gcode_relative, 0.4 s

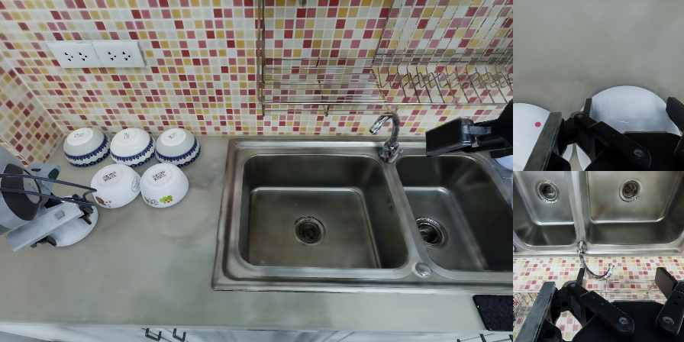R 351 -307 392, 49 -1 -87, 1 100 0, 88. L 380 492 27, 2 0 -100, -67 74 -1, 88. Camera 73 -24 695, 62 3 -79, 3 -100 -2

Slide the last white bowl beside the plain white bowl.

T2 G91 G1 X38.9 Y41.0 Z-0.2 A0.0 B0.0 C-15.0 S88.0
